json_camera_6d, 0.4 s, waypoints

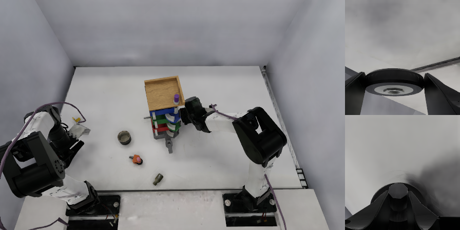R 45 -15 970, -15 -22 96, 15 96 24, 16. L -449 188 806, -7 66 75, 88 40 -27, 56. Camera 852, 1 -53 -85
{"right": {"position": [0.045, -0.015, 0.970], "rotation": [0.977, -0.178, 0.113, 0.147, 0.958, 0.245], "gripper": 0.016}, "left": {"position": [-0.449, 0.188, 0.806], "rotation": [0.475, -0.639, 0.606, 0.877, 0.396, -0.270], "gripper": 0.056}}

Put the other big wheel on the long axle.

{"right": {"position": [0.045, -0.015, 0.970], "rotation": [0.977, -0.178, 0.113, 0.147, 0.958, 0.245], "gripper": 0.000}, "left": {"position": [-0.369, 0.103, 0.849], "rotation": [0.610, -0.780, 0.139, 0.682, 0.427, -0.594], "gripper": 0.015}}
